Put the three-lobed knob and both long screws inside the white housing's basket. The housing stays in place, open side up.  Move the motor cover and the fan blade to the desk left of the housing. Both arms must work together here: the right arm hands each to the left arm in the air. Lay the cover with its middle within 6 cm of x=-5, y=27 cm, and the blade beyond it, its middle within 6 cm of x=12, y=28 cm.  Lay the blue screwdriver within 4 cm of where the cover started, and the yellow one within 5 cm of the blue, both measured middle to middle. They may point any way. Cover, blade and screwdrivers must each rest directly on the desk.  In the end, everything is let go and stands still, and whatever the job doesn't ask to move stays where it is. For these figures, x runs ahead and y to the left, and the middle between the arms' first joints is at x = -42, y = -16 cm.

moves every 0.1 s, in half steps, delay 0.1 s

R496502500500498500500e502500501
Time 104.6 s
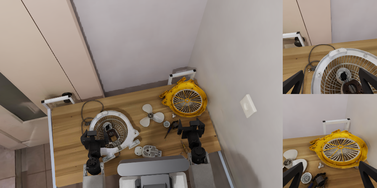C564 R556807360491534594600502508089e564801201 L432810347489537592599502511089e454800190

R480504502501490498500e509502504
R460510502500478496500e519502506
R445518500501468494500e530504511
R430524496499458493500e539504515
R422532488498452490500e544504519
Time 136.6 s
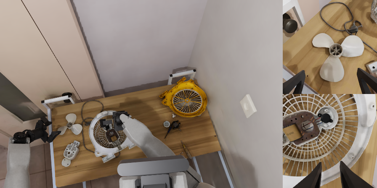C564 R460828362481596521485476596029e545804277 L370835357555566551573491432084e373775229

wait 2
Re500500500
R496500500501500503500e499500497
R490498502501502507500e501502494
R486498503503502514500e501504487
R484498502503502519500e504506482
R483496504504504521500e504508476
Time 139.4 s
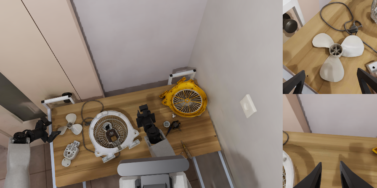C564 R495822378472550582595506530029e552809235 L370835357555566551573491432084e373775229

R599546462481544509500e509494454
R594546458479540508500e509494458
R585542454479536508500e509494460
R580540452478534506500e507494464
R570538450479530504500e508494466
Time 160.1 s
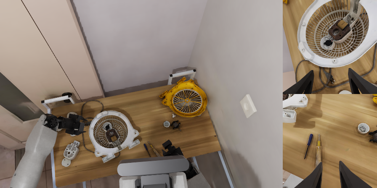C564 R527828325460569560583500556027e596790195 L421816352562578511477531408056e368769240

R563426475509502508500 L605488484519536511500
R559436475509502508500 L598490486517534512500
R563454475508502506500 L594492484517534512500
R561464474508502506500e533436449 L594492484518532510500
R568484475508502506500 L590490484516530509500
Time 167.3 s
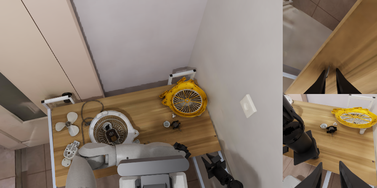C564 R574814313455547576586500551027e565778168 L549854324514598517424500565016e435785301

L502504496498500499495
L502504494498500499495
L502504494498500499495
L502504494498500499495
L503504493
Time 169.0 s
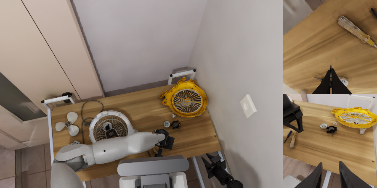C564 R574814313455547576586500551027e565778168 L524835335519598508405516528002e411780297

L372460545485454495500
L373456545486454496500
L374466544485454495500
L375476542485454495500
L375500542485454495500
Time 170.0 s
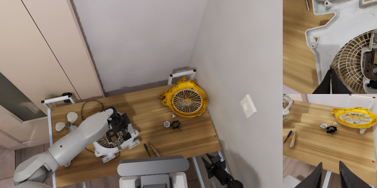C564 R574814313455547576586500551027e565778168 L470833356528596501416526453002e379768279

L476570500
L490556498
L498530499
L502514501
hold
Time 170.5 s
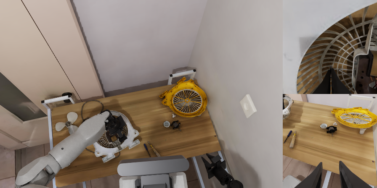C564 R574814313455547576586500551027e565778168 L465847357529596501417525449002e381772276

hold
hold
hold
hold
hold
hold
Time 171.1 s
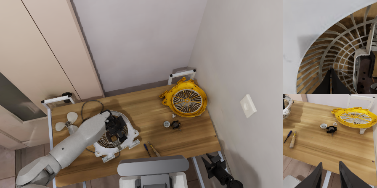C564 R574814313455547576586500551027e565778168 L465847357529596501417525450002e381772276

hold
L497498501500500500510
L499498502500500500510
L499486502500500500508
L500476500
L501448503499494497500
L501428503495490496500
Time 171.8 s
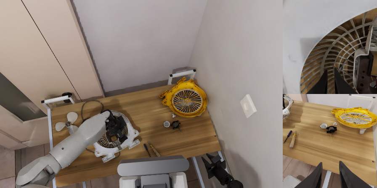C564 R574814313455547576586500551027e565778168 L466845357529596499417525450011e381772276

L505418513494476493500
L515420520492466488500
L545436517487460484500
L565452517486456483500
L583468521486456483505
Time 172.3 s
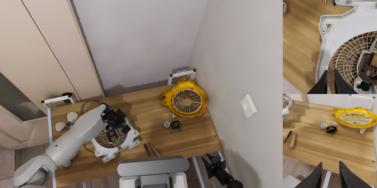C564 R574814313455547576586500551027e565778168 L471825361539592502439527425011e382772277

L595482517485456480505
L599502519485456480507e569560506
L595518522484456482500e578564501
L596532520482454481507
L598538516483456479505
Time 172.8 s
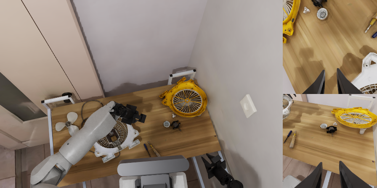C564 R574814313455547576586500551027e565778168 L491824367550586508473524407020e395781279

L598538516483456479507
L594536519482454481505
L596532520482454481507
L599532519485456480500
L599534517485456480507
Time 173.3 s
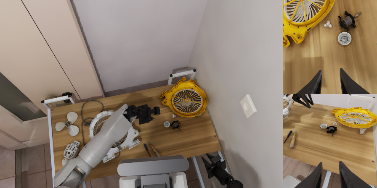C564 R574814313455547576586500551027e565778168 L512832374558579519516512402030e416795276

L598536514483456479505
L595538513482460481500
L592540514483462484500e635532465
L576538511488474488500e611520476
L563536510491482490500e585510485
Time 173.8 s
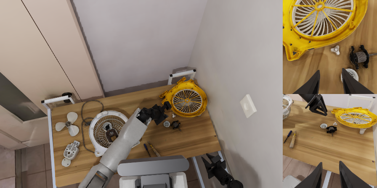C564 R574814313455547576586500551027e565778168 L531840379561574530548496412036e442804270

L538526503495492496500
L516514503
L497506507
L496504505
L496500505
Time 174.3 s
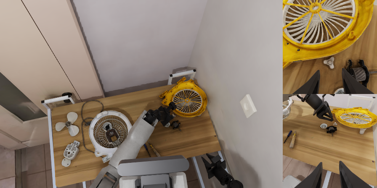C564 R574814313455547576586500551027e565778168 L538845379561573530552492415036e452805268

L496498505
L496500505
L496500505
L496498505
L498498504
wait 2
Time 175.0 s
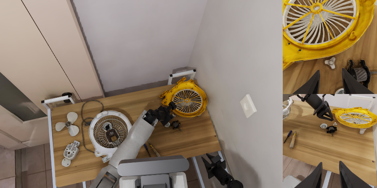C564 R574814313455547576586500551027e565778168 L538845380561573531553492415036e452805268

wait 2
L502506501
L505510504
L505510504
L507510503500498500500
L511506505
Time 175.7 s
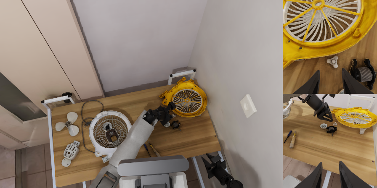C564 R574814313455547576586500551027e565778168 L537847381560574531553492416036e453805268

L512506503
L511510500
L509510504500498500500
L509506504
L513506501
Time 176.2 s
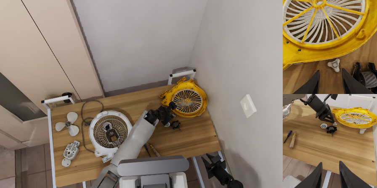C564 R574814313455547576586500551027e565778168 L539850382560574532555492417036e455805269

L513508501
L510508502
L510508502
L511508505
L510508502
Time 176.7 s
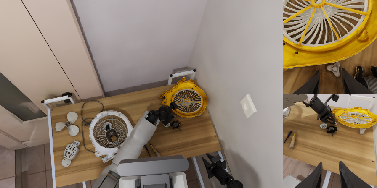C564 R574814313455547576586500551027e565778168 L540852382560573532555492417036e457804269

L510506502
L510504502
L508506501
L508504501
L508506501e494498508
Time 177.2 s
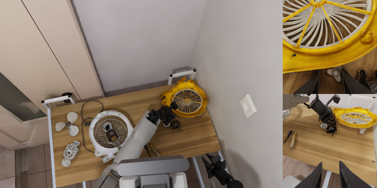C564 R574814313455547576586500551027e565778168 L541853383560573532555492417036e458804270

L507510499e492498508
L503510497
L494514498
L495514496
L495516496
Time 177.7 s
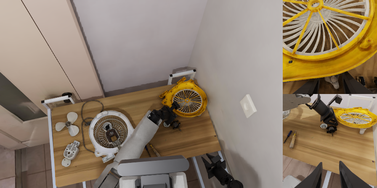C564 R574814313455547576586500551027e565778168 L544853384561572533554492416036e458803272

L495518496
L495520496
L496522494
L500500500500500500500
L500500500
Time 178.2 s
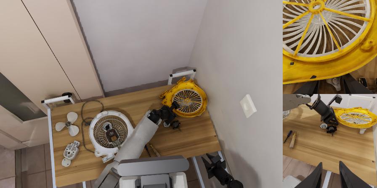C564 R574814313455547576586500551027e565778168 L544853384562571533554492416036e458803272

hold
L502504496
L498502495
L497500492
L495498491
L494500489
L494504489500500500495
L495506491500500500495
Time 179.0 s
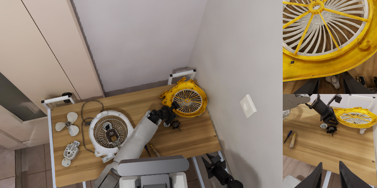C564 R574814313455547576586500551027e565778168 L543853384562571533554492416035e457804271

L498504495500500500494
L499500497500500500494
L498500499500500500494
L499500497500500500494
L498502499500500500494
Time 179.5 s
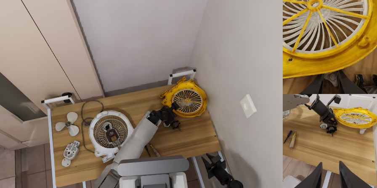C564 R574814313455547576586500551027e565778168 L543853383562571533554492416023e457804271

L498502499500500500494
L498502499500500500495
L498502499500500500495
L500502500499500502507
hold
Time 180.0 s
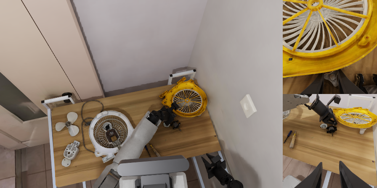C564 R574814313455547576586500551027e565778168 L543853383562571533554492416022e457804270

hold
hold
L500496500
L499492497
L493480495
L489468495
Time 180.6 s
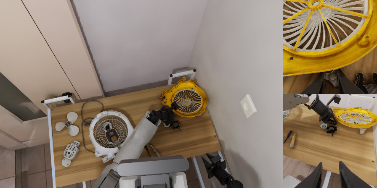C564 R574814313455547576586500551027e565778168 L542852383561572533555493417022e455804270

L469454486502504505500
L450448480502506512500
L416442477502510520500
L394444473503512528500
L397452481504510526500
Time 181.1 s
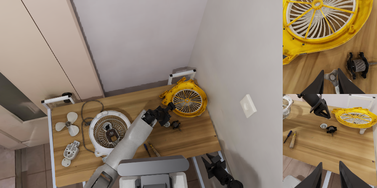C564 R574814313455547576586500551027e565778168 L532842377555578530551497414022e445804269

L410456491504506521500
L422464490503506519500
L431468483503508519500
L416460477503510523500e504516456
L404454469501510527500
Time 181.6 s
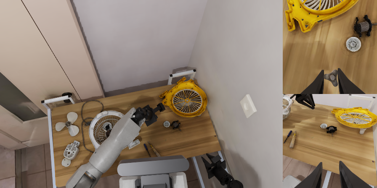C564 R574814313455547576586500551027e565778168 L509832375541586529544509411022e425800270

L397454451498514530500
L385452454502514531500
L366478468504512532500
L361498474505512535500
L377532473502512531500e436484457
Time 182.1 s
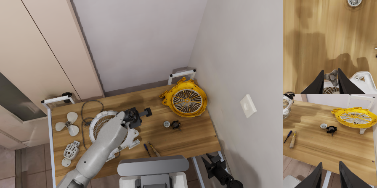C564 R574814313455547576586500551027e565778168 L481824365519594527530520407022e413799263

L391554470501512527500e468500438
L431578472498506514500
L465598465493506506500
L474582484e527522453
L482562492e536524461
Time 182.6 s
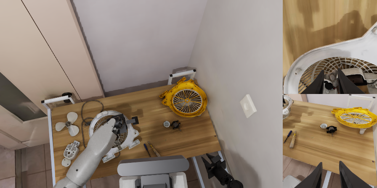C564 R574814313455547576586500551027e565778168 L464837361508596527522525406022e406798254

L499538497
L515526491
L510506498
L504502500e516508494
L506500501e516508494
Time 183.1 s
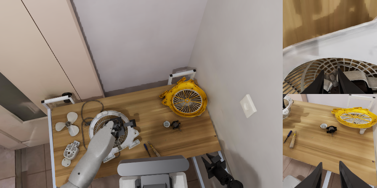C564 R574814313455547576586500551027e565778168 L461844360507596527522525406022e410800249

L507500499
L511504494
L509502495
L505500498
hold
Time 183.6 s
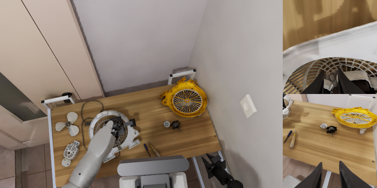C564 R574814313455547576586500551027e565778168 L461844361507596527522525406022e411801248

hold
hold
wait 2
L500500500500500500514
L500500500500500500513
L500486500500500500509
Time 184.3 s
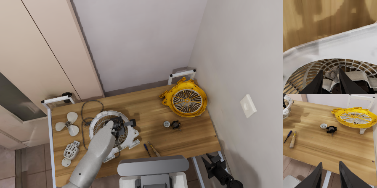C564 R574814313455547576586500551027e565778168 L462844361508596527522525406030e411801248

L500472500e514506497
L498436499e507502503
L502408501
L508388491
L494376493
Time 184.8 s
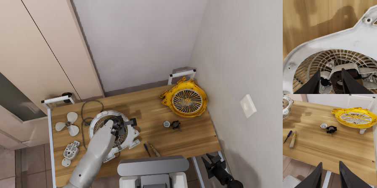C564 R574814313455547576586500551027e565778168 L464833358509597524521522405034e412801249

L486398498506498502500
L488428502
L492468503
L495488502e502500501
L495498502e505502498
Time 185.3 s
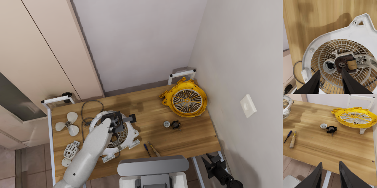C564 R574814313455547576586500551027e565778168 L463814357509596527521524405034e406798254

hold
hold
hold
hold
hold
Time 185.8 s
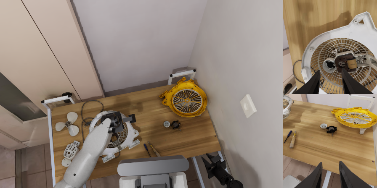C564 R574814313455547576586500551027e565778168 L462814357509596526522524405034e406798254

hold
hold
hold
hold
hold
